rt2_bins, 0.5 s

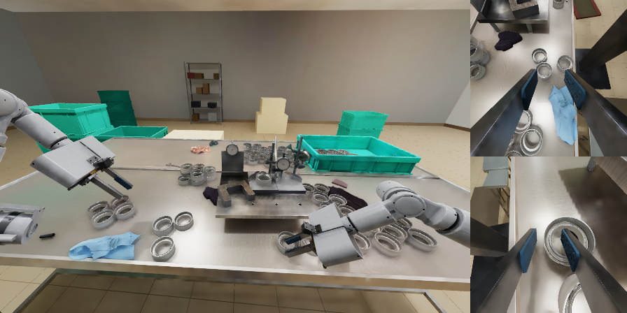R 377 -180 36, 17 68 -71, 97 -25 -1, 34. L 450 347 203, 1 -62 -78, -100 -1 -1, 39. Base. Camera 48 1 512, 90 -1 -43, -1 -100 1

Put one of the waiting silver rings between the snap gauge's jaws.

0 122 107 197 129 128 128 0 128 128 128 128 128 128 152 128 128 128
